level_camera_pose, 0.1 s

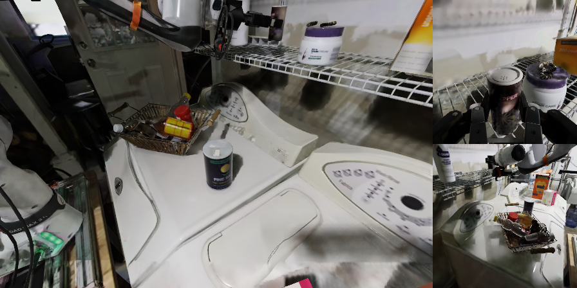R 182 37 643, 98 18 -1, -1 1 -100, 42. Camera 440, -3 61 79, 100 4 0
R546509411598518499499501400042

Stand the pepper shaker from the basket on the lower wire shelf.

R549515414598518505505500400002
